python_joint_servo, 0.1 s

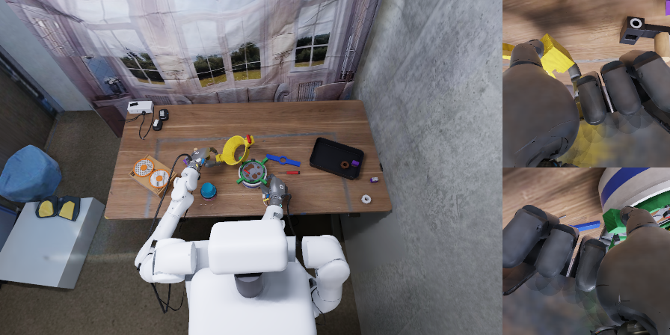R joints -85 -8 -31 -129 -58 -51 -7, 425 -86 93, 44 39 -81, -67 74 -1, 13, tips -46 -155 228, -45 -175 229, -17 -148 130, 6 -146 128, 25 -145 122. L joints 56 34 20 -107 35 19 -16, 570 146 88, 12 -38 -92, 94 34 -2, 38, tips -81 142 219, -83 192 220, -37 148 124, -17 150 123, 3 155 118. Camera -130 -5 1335, 46 -2 -89, -5 -100 -1
right.servo_j([-1.491, -0.138, -0.549, -2.258, -1.016, -0.883, -0.114])
right.gripper.move(0.013)
right.move_thumb(-0.046, -0.155, 0.228)
right.move_index(-0.045, -0.175, 0.229)
right.move_middle(-0.017, -0.148, 0.130)
right.move_ring(0.006, -0.146, 0.128)
right.move_little(0.025, -0.145, 0.122)
left.servo_j([0.982, 0.587, 0.342, -1.865, 0.608, 0.329, -0.271])
left.gripper.move(0.038)
left.move_thumb(-0.081, 0.142, 0.219)
left.move_index(-0.083, 0.192, 0.220)
left.move_middle(-0.037, 0.148, 0.124)
left.move_ring(-0.017, 0.150, 0.123)
left.move_little(0.003, 0.155, 0.118)

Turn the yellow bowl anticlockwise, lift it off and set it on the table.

right.servo_j([-1.492, -0.137, -0.547, -2.258, -1.020, -0.893, -0.110])
right.gripper.move(0.000)
left.servo_j([0.966, 0.584, 0.337, -1.816, 0.615, 0.323, -0.245])
left.gripper.move(0.000)
left.move_index(-0.082, 0.192, 0.220)
